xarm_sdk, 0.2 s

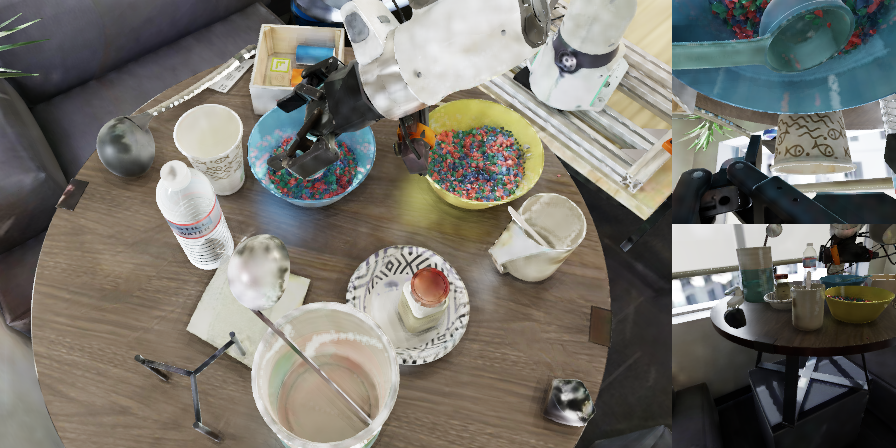R 659 -103 109, 50 -56 -66, 74 67 -1, 89. Camera 892 263 679, -32 -34 -89, -73 68 0
arm.set_servo_cartesian([658.9, -102.8, 108.8, -179.4, 48.8, 132.6])
arm.set_gripper_position(849)

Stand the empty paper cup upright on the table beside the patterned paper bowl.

arm.set_servo_cartesian([664.2, -105.7, 114.0, -179.7, 50.1, 131.9])
arm.set_gripper_position(846)
